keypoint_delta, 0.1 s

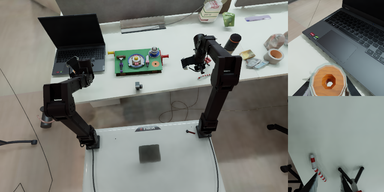R 324 807 621, 14 98 11, -11 -10 99, 31. L -422 784 579, -63 52 57, 67 1 74, 42. Camera 886, -1 89 46, 100 2 0

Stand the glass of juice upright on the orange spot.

R506503493513497492507500501 L530489503475496475531497538
